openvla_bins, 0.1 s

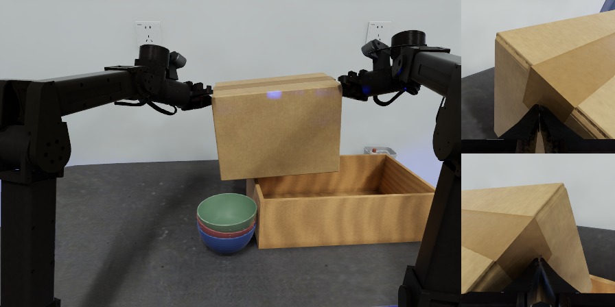R 265 -155 798, -59 3 81, 81 6 59, 0. L -50 -132 811, 72 5 70, 70 1 -72, 0. Camera 521, 0 -93 -38

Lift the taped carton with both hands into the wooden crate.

139 128 128 128 129 128 0 139 127 129 128 129 128 0
